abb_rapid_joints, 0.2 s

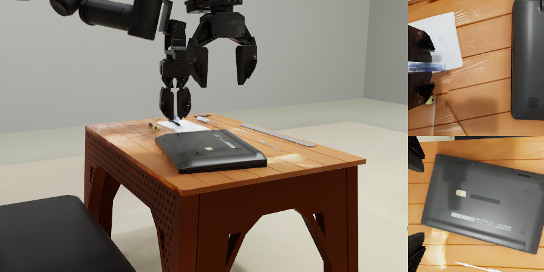R joints -40 -54 70 -128 35 69 84, 338 -222 157, 1 0 -100, 100 0 1, 82. L joints -38 31 -70 -95 -38 46 -77, 391 135 44, -1 0 -100, -98 22 1, 14. Camera -176 -1091 284, 46 86 -22, 88 -48 -1
T_ROB_R: MoveAbsJ [-40.2,-53.5,69.8,-128.4,34.6,69.4,83.9], vmax, fine, tool0;
T_ROB_R: g_MoveTo 82.4;
T_ROB_L: MoveAbsJ [-37.9,31.4,-70.1,-94.8,-38.4,45.7,-77.1], vmax, fine, tool0;
T_ROB_L: g_MoveTo 13.8;

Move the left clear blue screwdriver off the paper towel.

T_ROB_L: MoveAbsJ [-38.2,31.8,-70.0,-95.8,-38.7,46.3,-77.6], vmax, fine, tool0;
T_ROB_L: g_MoveTo 5.6;
